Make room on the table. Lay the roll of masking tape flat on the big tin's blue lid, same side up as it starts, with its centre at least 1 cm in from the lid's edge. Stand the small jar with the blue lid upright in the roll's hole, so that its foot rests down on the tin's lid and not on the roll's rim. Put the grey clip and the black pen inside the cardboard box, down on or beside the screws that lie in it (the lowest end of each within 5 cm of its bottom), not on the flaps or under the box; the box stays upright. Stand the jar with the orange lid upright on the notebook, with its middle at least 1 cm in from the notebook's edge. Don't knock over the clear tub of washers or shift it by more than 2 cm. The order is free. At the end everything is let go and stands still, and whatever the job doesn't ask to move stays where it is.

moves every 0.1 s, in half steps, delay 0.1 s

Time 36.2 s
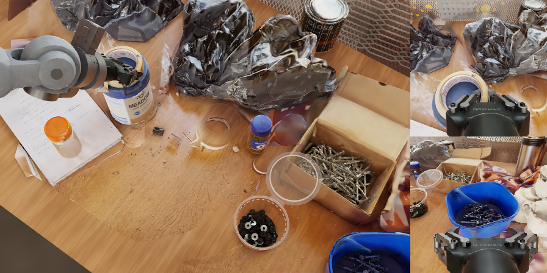C563 R583706247527560575594500466102e494663132 L462696396535577554584500446025e357606320

L501500502500500500506
hold
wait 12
L495474493
L490448484
L499434473499490498507
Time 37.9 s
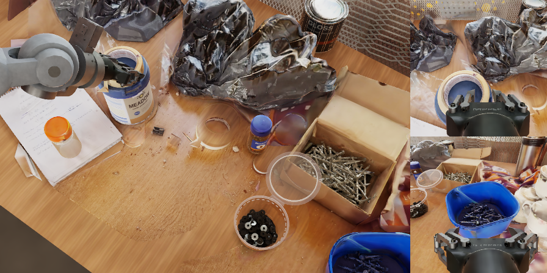C563 R583706247527560575594500466102e494663132 L460694395534578553584500446038e356606320

L504438458497480499507
L528484430496470501505
L546528409497462503500
L539586407492464507500
L529612428489462506500
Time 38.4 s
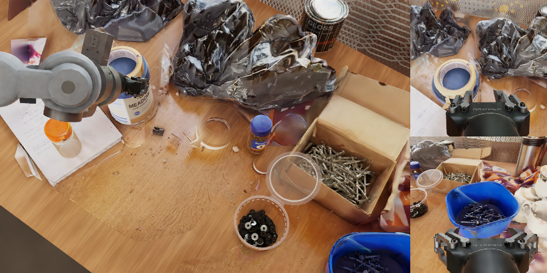C563 R583706247527560575594500466102e494663132 L465691381518580558596499472044e366598327

L516614462493474505500
L513602489499490503500
L502600506
L505596513
L501576515
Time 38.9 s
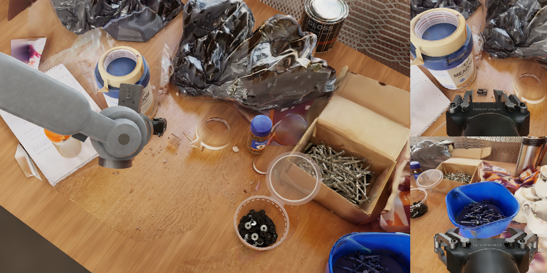C563 R583706247527560575594500466102e494663132 L469719374508582556599500487044e393597343

L498556513
L501526508e504522505
L499506504e494512500
hold
hold
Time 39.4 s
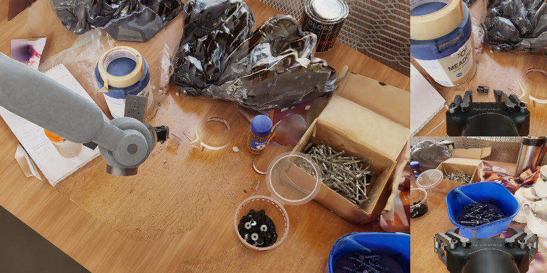C563 R583706247527560575594500466102e494663132 L469729375507582557599500488044e397604345

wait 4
L501518508500508500500
L501536515500516500500
L493544515499512503500
L494540513499508503500
L500532513
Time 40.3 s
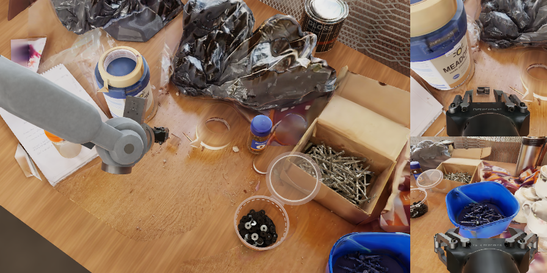C563 R583706247527560575594500466102e494663132 L469734378512582556598500479044e397605345

L499530509
L499518504500500500460
L501506502500500500460
L500502500500500500468
L501502497500500500471
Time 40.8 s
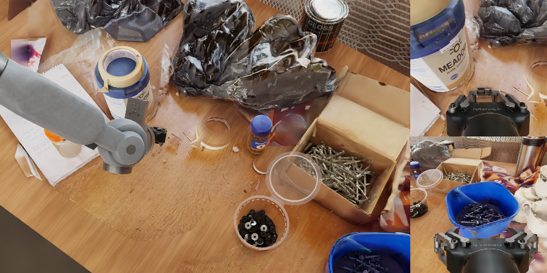C563 R583706247527560575594500466102e494663132 L469739380512582556598500478030e399607346

L501502497500500500471
L501502497500500500471
L505482496
L509462495
L513448495
L512450493
L511470494
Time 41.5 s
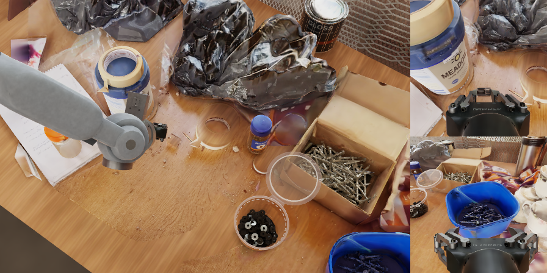C563 R583706247527560575594500466102e494663132 L470732379512582556598501478030e397604345

L505490496
hold
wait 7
L519490495500504500490
L538480488500510500490
L575460477499518498490
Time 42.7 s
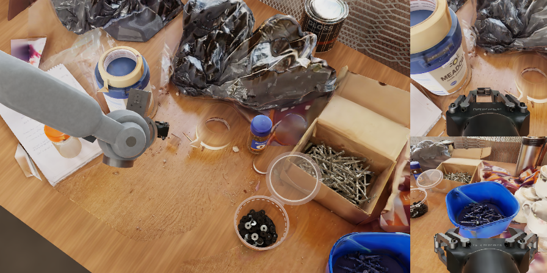C563 R583706247527560575594500466102e494663132 L473728378513582555597501476030e397602345

L595448470499524498490
L613440465501528497490
L616442462502528499490
L622444460500530500490
L623444464500530500490e559486504
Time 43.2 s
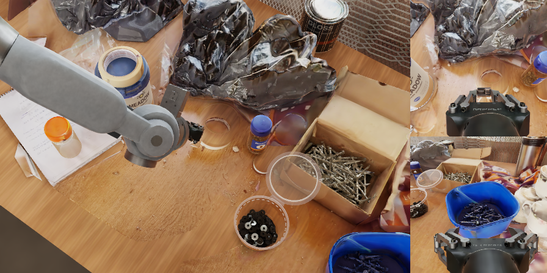C563 R583706247527560575594500466102e494663132 L498716369525583550589501455030e409596346

L624448468501528497490e561492503
L625456463501528497490
L625464459500530500490
L629466462500530500490
L632472465501528497490
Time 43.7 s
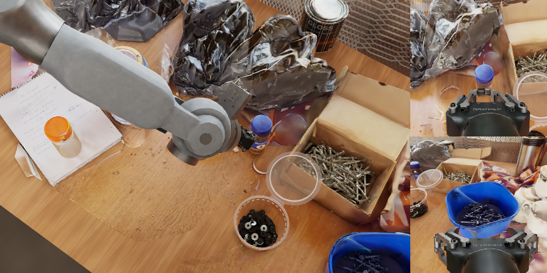C563 R583706247527560575594500466102e494663132 L529705358537583541574501432030e427592346

L632480465501528497490
L629498462500530500490e583524489
L629506464499528498490e583536487
L627522462499526498490
L626530465499526498490
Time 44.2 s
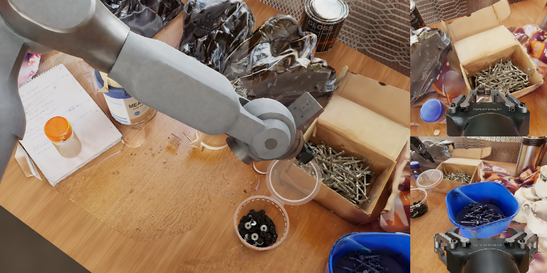C563 R583706247527560575594500466102e494663132 L563704347547583529552500415030e448596343

L622542466500528500490
L619548472500528500490e585566465
L597558480500520500490e574570465
L578564487499510498490
L547562494
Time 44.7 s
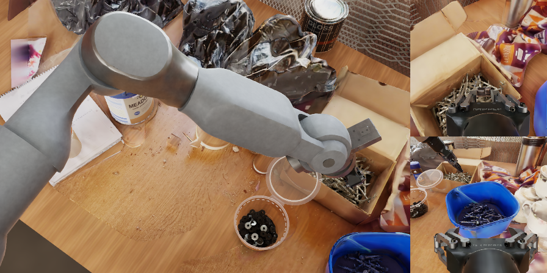C563 R583706247527560575594500466102e494663132 L591716337553583517530500405030e469609335

L523560500
L508546505
L505534496
L506514494499500498514
L504504494497500499514
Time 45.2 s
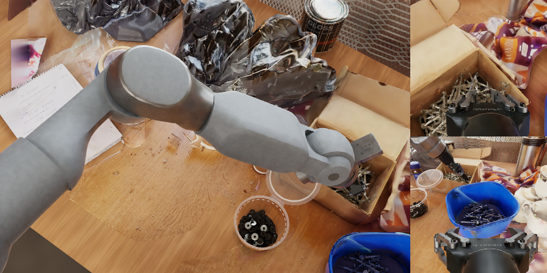C563 R583706247527560575594500466102e494663132 L595728337553583517530500404031e474620331

L505498496500500500512
L503500497
L503502497
L504502494
L504500494
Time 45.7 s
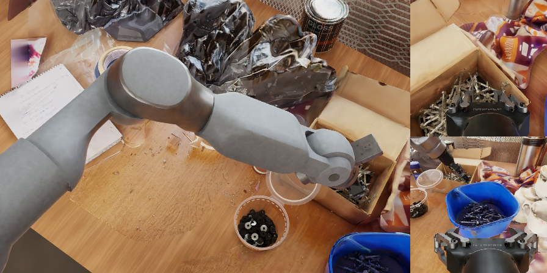C563 R583706247527560575594500466102e494663132 L595728337553583517530501405043e474620331

L504500494
L502502495
L502502495
L502502495
L502500495
L502500495
L502500495
L502500495
L502500495
L502502495
L501502497
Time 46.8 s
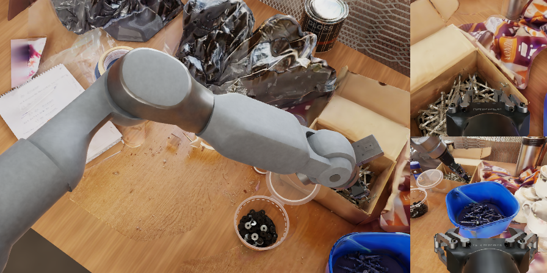C563 R583706247527560575594500466102e494663132 L595728336553583517530500405043e474621331

hold
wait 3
L496478501
L493456498
L479430506501498497538
L463420509501496496538
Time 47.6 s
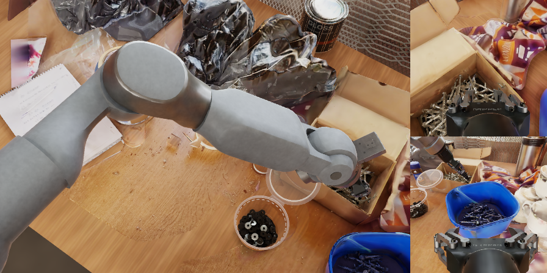C563 R583706247527560575594500466102e494663132 L594722336553583517530500405048e471617333

L432426523502496493527e426432544
L410434533502494493509e406434547
L390454544502494495500
L390464542502494495500
L384480544502494495500
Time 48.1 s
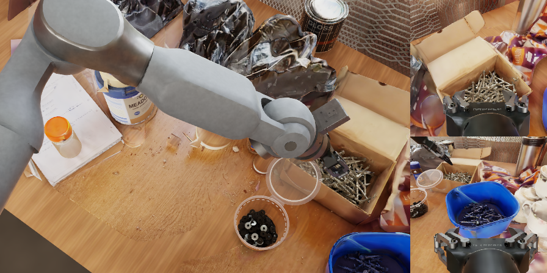C563 R583706247527560575594500466102e494663132 L574705347557579522537500407081e450604344

L387486545502494495500
L383496547501494496500
L387498545502494493500
L395504545502494495500
L406506534501494496500
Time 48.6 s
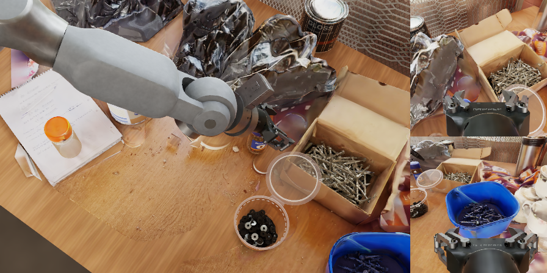C563 R583706247527560575594500466102e494663132 L545703361560575529543501410081e421600348

L435502526
L455506516499498498500
L481500505
L492500503
hold
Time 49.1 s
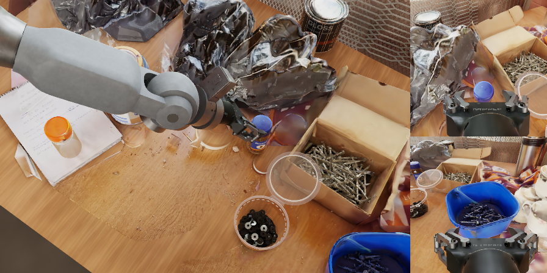C563 R583706247527560575594500466102e494663132 L533704367560574531545500411081e408601347

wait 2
L510520505
L518544508
L516558509
L515554512
L513544512
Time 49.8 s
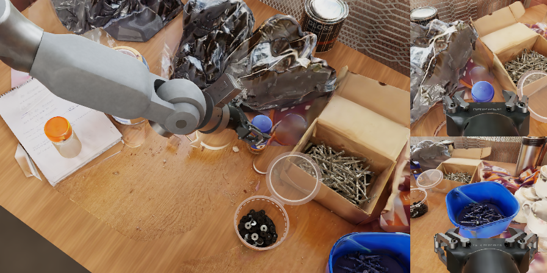C563 R583706247527560575594500466102e494663132 L537711368561573530545500411081e413604348

L510538509
L505522507500498500460
L499508503500500500460
L498502501500500500460
L496502501501500502460
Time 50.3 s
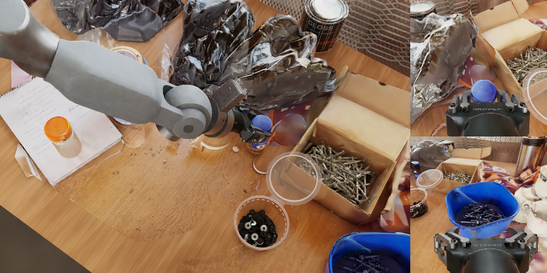C563 R583706247527560575594500466102e494663132 L539716369561573530545500411051e417608349

L496502501501500502460
L496502501500500500460
L496502501500498500460
L492484503
L491462503
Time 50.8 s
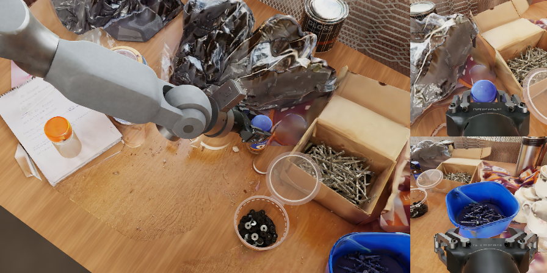C563 R583706247527560575594500466102e494663132 L538716369561573531545500411051e416607349

L492446507e479464495
L494444506
L494468502
L497490499
hold
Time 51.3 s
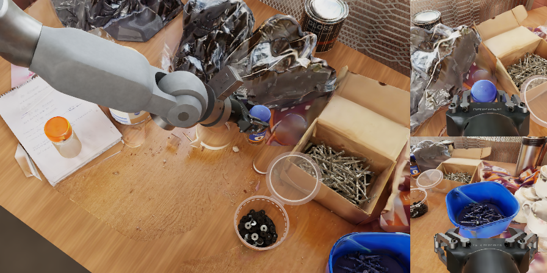C563 R583706247527560575594500466102e494663132 L537707370561573531546500411051e412601348

hold
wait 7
L496476501
L492452503
L471416515500494500490
L450398520500488500490
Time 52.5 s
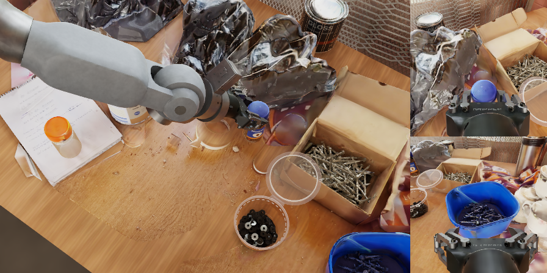C563 R583706247527560575594500466102e494663132 L534701371559574531547500412051e408599347

L426396531501476497490
L409410531501468497490
L395426534500466500490
L393430534500466500490
L389436540501466497490
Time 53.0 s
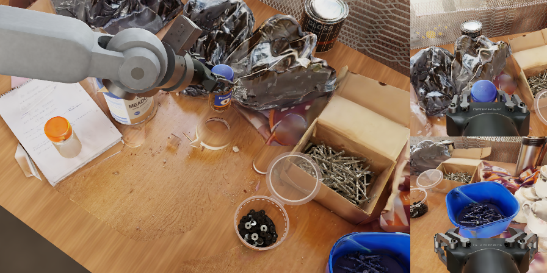C563 R583706247527560575594500466102e494663132 L510678381549574546569500427051e386593339

L387442541501466497490
L382452543500466500490
L380456544500466500490
L377464547502466499490
L377470547502466499490
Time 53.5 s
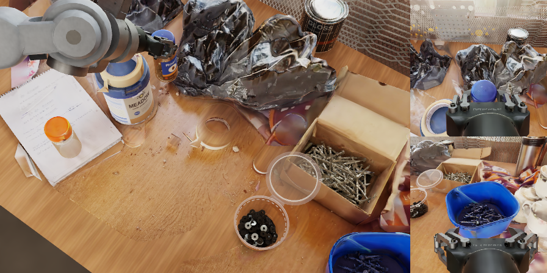C563 R583706247527560575594500466102e494663132 L478665393531574560588500453051e366598327

L383484542500466500490
L394490541500466500490
L430504530499480498490
L463514520501492497490
L484514508
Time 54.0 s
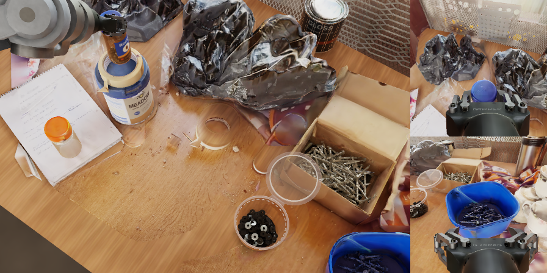C563 R583706247527560575594500466102e494663132 L452662402516573566597500477051e356607319

L494510500
hold
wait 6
L500520500
L500540500
L499550496
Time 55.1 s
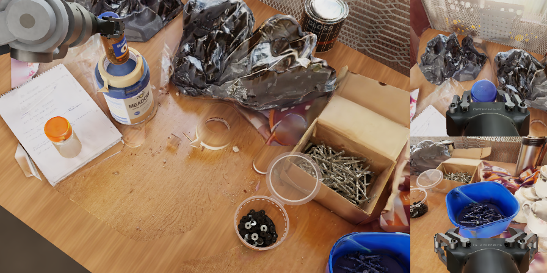C563 R583706247527560575594500466102e494663132 L451666403516573567597500477051e355609318

L499546498
L499536498
L499530498
L500514500
L500504500
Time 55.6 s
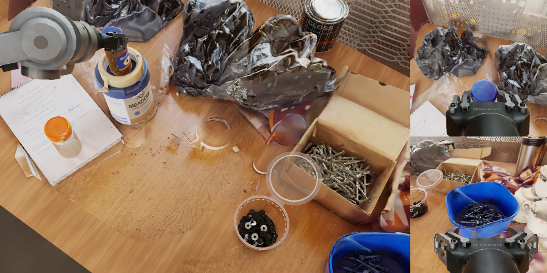C563 R583706247527560575594500466102e494663132 L451675403516573566597500477051e355609318

hold
hold
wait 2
L500502500498500501526
L500502500498500501526
L498500501500500500523
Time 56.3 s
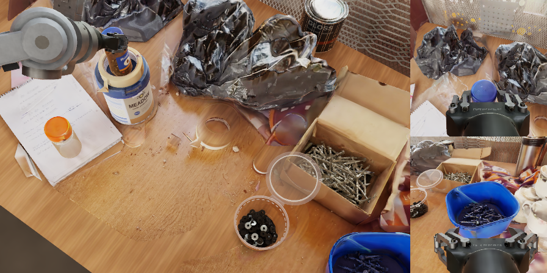C563 R583706247527560575594500466102e494663132 L451676403516573566597500477061e355609318

L499500498500500500507
hold
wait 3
L496478489
L494456477
L497428467
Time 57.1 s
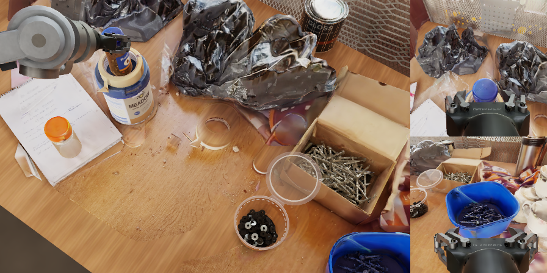C563 R583706247527560575594500466102e494663132 L450673401515574566597500478075e354610317

L495418457
L496428465
L499446475
L500472487
L501488497
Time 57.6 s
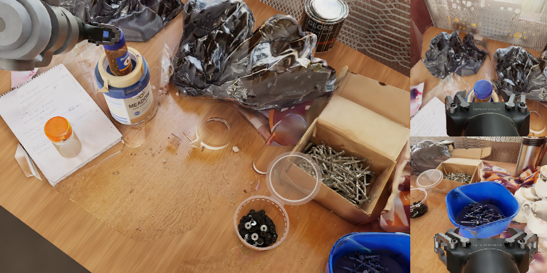C563 R583706247527560575594500466102e494663132 L449658393515574566597500478075e351613314

hold
hold
hold
hold
hold
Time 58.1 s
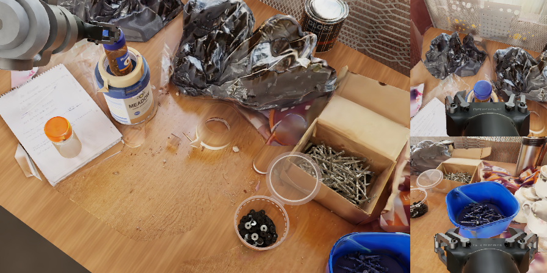C563 R583706247527560575594500466102e494663132 L449657393515574566597500477075e351613314

hold
hold
hold
hold
hold
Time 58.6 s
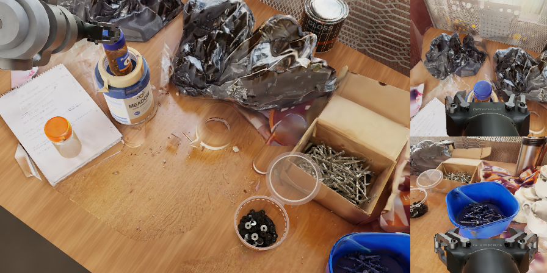C563 R583706247527560575594500466102e494663132 L449657393516574566597500477075e351613314

hold
hold
hold
hold
hold
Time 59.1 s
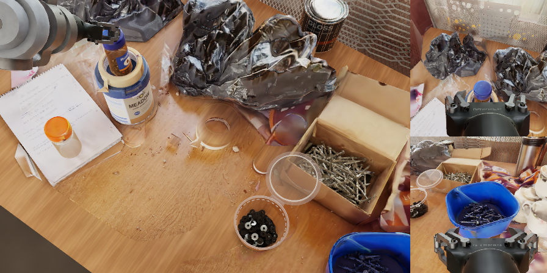C563 R583706247527560575594500466102e494663132 L449657393516574566597500477075e351613314

done
